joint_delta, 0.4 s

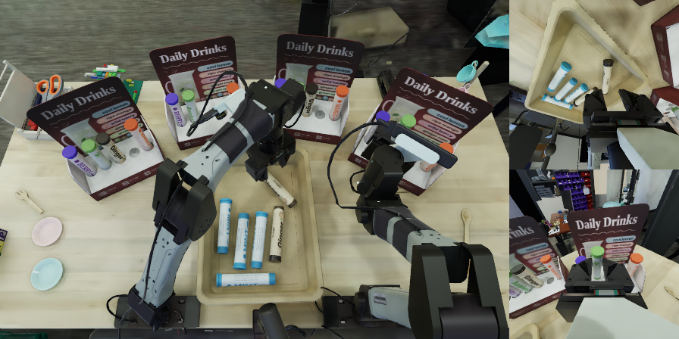R joints 1 82 28 45 34 10, 412 -350 174, 83 -54 -14, -55 -83 -9, 27. L joints -37 131 126 -87 5 -76, 339 -30 104, -7 -5 -100, 63 -78 0, 45. Camera -13 3 844, 43 1 -90, 0 -100 -2

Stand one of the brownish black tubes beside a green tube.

R487538486568473492483 L500500500500500500499
